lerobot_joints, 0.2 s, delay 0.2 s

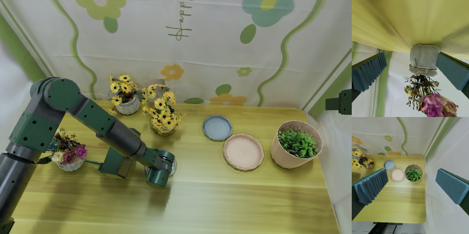R joints 92 113 -97 -109 36 -44 158, 386 -363 403, 56 2 -83, 4 -100 0, 86. L joints -19 108 50 -100 -103 99 -6, 418 276 47, 23 88 -42, -97 19 -13, 86. Camera 64 -17 818, 55 3 -84, 6 -100 0
{"right_j1.pos": 91.6, "right_j2.pos": 112.8, "right_j3.pos": -97.0, "right_j4.pos": -109.4, "right_j5.pos": 35.7, "right_j6.pos": -44.2, "right_j7.pos": 157.6, "right_grip.pos": 100, "left_j1.pos": -19.0, "left_j2.pos": 108.1, "left_j3.pos": 49.6, "left_j4.pos": -99.9, "left_j5.pos": -102.9, "left_j6.pos": 99.0, "left_j7.pos": -5.8, "left_grip.pos": 100}

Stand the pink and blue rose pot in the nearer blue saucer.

{"right_j1.pos": 91.6, "right_j2.pos": 112.8, "right_j3.pos": -97.0, "right_j4.pos": -109.4, "right_j5.pos": 35.7, "right_j6.pos": -44.2, "right_j7.pos": 157.6, "right_grip.pos": 100, "left_j1.pos": -11.5, "left_j2.pos": 106.3, "left_j3.pos": 48.0, "left_j4.pos": -94.9, "left_j5.pos": -106.4, "left_j6.pos": 108.4, "left_j7.pos": -3.3, "left_grip.pos": 99}
